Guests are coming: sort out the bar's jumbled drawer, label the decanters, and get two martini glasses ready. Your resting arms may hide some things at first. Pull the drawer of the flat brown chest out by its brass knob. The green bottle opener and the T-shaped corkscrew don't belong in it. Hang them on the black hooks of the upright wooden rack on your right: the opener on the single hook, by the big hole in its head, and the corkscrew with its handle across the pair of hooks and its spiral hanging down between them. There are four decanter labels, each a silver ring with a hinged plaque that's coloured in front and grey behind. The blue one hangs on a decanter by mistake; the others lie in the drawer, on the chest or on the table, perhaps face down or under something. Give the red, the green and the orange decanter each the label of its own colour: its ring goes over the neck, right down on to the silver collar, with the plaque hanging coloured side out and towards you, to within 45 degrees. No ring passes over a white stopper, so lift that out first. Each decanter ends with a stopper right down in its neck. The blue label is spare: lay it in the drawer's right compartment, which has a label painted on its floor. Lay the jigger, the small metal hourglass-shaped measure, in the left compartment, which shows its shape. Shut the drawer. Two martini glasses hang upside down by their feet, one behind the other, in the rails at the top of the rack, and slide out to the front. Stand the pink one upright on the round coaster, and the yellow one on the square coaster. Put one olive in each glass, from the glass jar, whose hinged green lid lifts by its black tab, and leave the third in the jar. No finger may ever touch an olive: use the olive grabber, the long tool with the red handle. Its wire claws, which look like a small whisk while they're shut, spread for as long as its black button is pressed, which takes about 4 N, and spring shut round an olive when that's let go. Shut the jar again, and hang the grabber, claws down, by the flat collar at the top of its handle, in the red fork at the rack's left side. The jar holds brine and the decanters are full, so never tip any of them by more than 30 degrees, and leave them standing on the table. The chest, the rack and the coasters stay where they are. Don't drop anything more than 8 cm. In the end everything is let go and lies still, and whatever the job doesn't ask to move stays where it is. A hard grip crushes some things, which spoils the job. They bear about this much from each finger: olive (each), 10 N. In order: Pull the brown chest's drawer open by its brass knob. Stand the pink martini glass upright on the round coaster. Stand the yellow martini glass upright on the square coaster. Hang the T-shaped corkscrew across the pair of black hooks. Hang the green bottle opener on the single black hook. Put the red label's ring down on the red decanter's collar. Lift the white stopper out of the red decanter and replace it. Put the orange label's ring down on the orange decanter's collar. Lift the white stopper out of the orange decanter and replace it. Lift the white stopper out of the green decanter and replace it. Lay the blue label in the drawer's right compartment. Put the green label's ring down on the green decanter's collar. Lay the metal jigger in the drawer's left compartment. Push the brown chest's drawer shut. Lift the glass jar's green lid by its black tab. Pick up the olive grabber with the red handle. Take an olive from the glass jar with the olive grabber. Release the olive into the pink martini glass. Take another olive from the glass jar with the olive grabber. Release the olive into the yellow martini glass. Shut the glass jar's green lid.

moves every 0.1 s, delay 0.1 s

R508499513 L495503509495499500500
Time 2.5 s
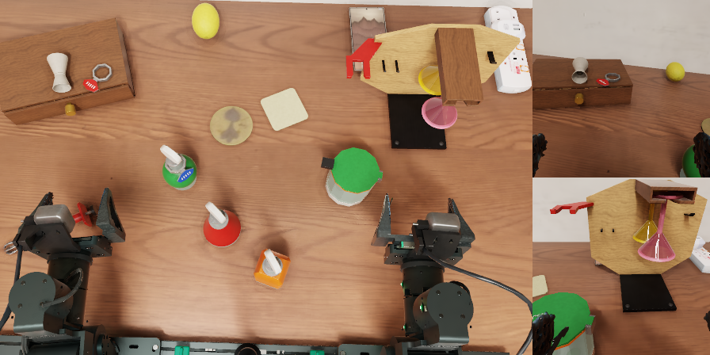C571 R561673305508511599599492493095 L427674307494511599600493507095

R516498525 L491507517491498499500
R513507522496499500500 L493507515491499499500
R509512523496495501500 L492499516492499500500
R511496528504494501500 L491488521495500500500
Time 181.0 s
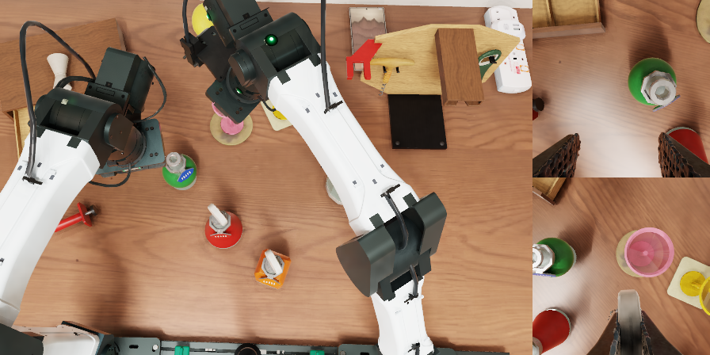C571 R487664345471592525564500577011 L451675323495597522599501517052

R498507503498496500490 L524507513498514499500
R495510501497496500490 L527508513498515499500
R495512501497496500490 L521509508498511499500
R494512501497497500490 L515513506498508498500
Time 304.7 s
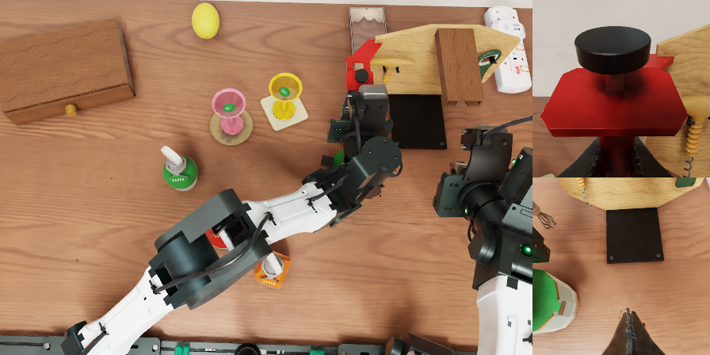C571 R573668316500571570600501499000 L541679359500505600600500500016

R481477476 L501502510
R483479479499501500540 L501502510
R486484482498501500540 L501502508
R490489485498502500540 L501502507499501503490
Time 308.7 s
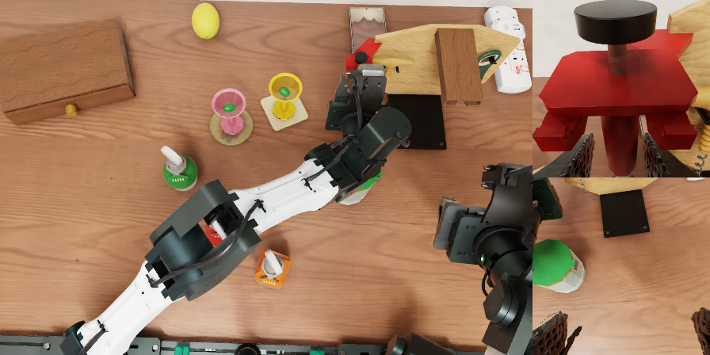C571 R573655297506573568600501490079 L541683365502523597600503498034

R492497503503491500500 L502494491
R494498501502494500500 L504495480
R496499501502496500500 L502496468
R497499501501497500500 L504493457
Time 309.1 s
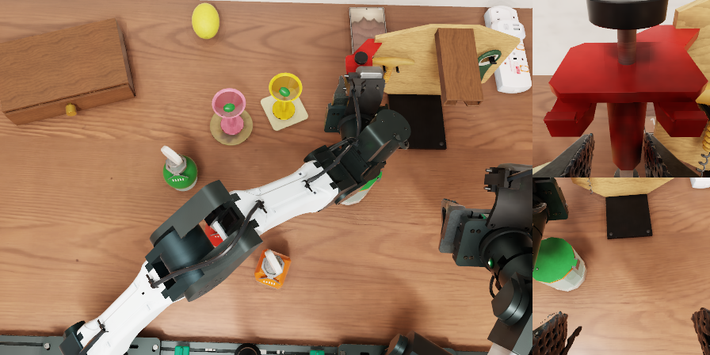C571 R573654297502572569600500497079 L540685363500523597600504499034

R498500500 L494479456500501497500
L482467461500500495500
L480465475501499494500
L474469483500499494500
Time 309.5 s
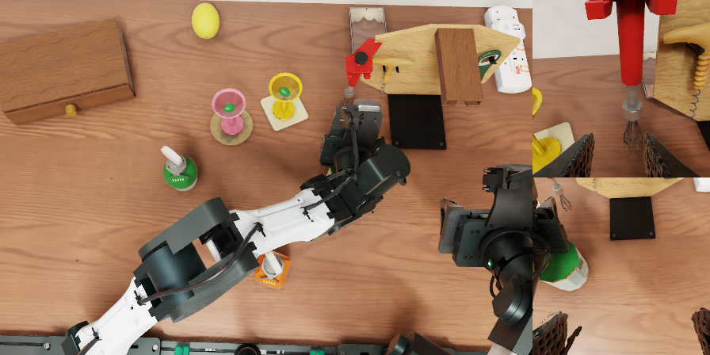C571 R572654297501572570600500499079 L537686350501526597600506498034

L468478483497500496500
L462482482495500498500
L472481487497501496500
L472478489497501495500
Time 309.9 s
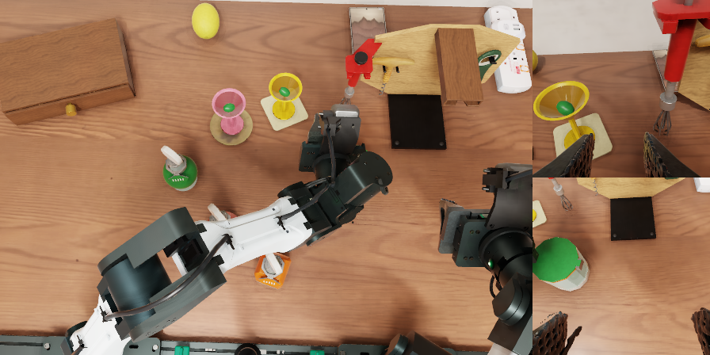C571 R572654297500572570600500499079 L527682344500529596600506499034

L466482487496501496500
L461483484495501497500
L472483488496501496500
L472483488496501496500
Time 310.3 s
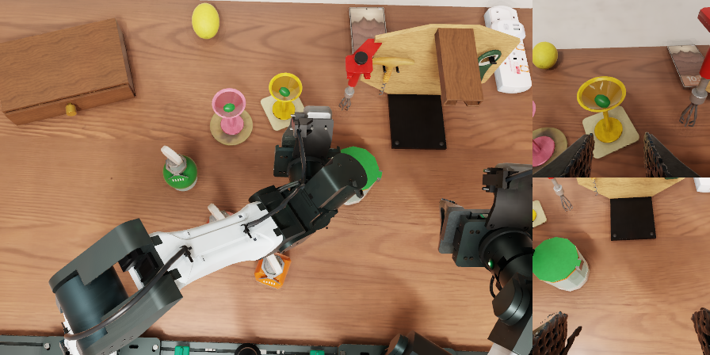C571 R572654297500572570600500499079 L516678340499534594600505499034

L468487486495502497500
L461487483494501497500
L472486488496501496500
L473486487497501496540
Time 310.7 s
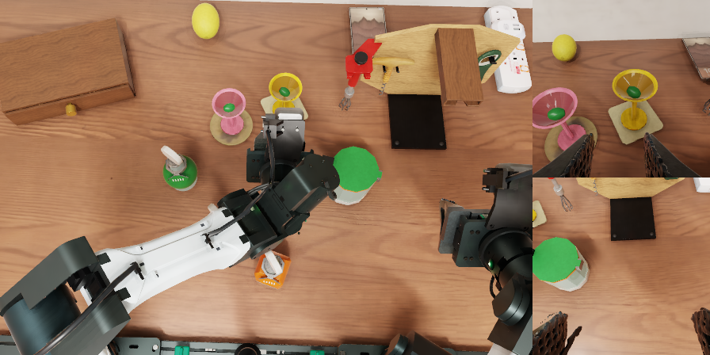C571 R572654297500572570600500499079 L506675337499539592600505499034

L468490485495502497540
L460491482494502498525
L472488488496502497507
L473489486496502497500
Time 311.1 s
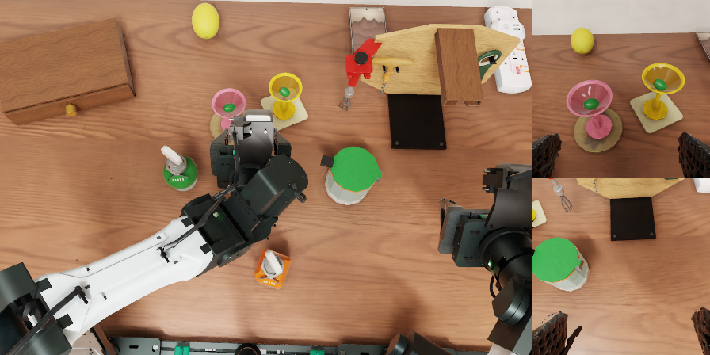C571 R572654297500572570600500499079 L494671333499543590600504500078

L470493484494502498500
L462493481493502499500
L473491487496502497500
L474492486496502497500
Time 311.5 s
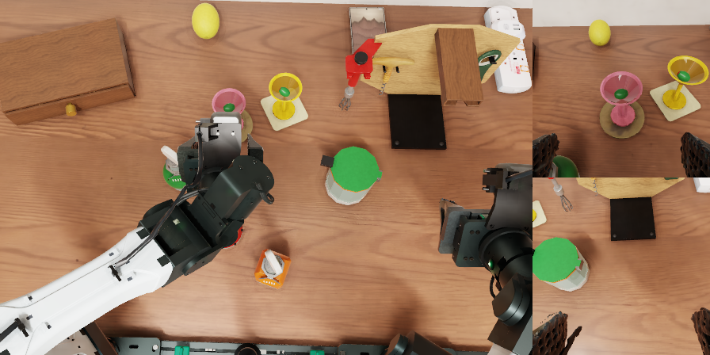C571 R572654297500572570600500499079 L484668328498548588600503500080

L470496484494503499500
L463495481493503500500
L474493486496503499500
L476494485496504499500
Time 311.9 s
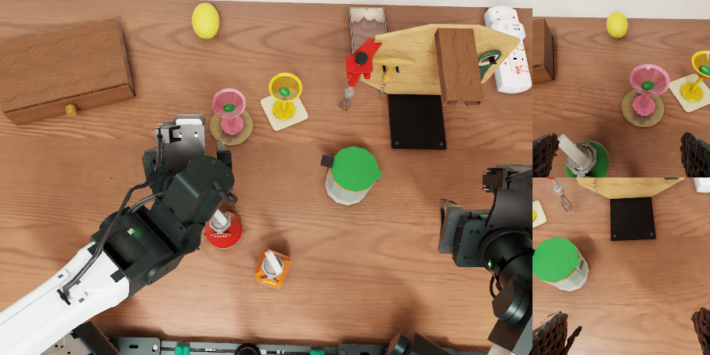C571 R572654297500572570600500499079 L472665325498552585600501501080

L471498483493504501500
L464497480493504501500
L477494486496505500500
L478496485495506500500
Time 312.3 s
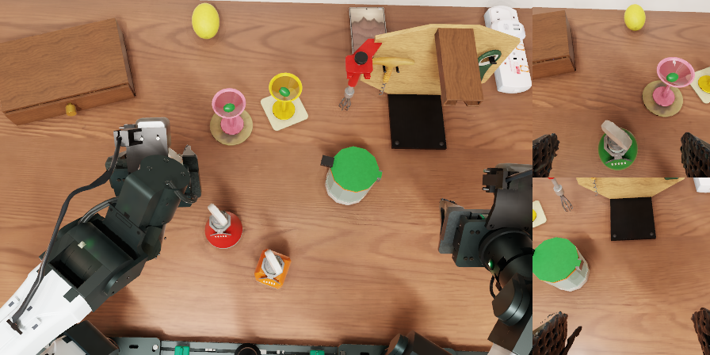C571 R572654297500572570600500499079 L461662320497556583600501503080

L474499483493506501500
L467495481493505500500
L480493486496506500500
L482492486496507500500
